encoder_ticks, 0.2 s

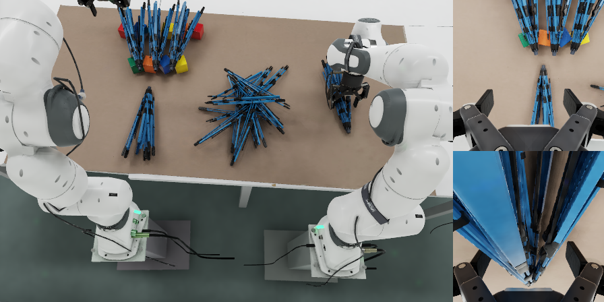R joints 0 15 -3 -119 -3 111 -7, 471 -428 19, -38 -4 -93, 12 -99 0, 87. L joints -2 -1 -3 -91 1 90 -4, 551 412 351, -1 3 -100, 5 -100 -3, 88. Camera -188 -4 1097, 38 2 -93, 7 -100 0
2046,2217,2018,695,2011,3309,1974,87,2028,2041,2013,1015,2061,3073,1999,88

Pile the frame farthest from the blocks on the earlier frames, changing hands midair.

2046,2217,2018,695,2011,3309,1975,48,2028,2041,2013,1015,2061,3073,1999,88
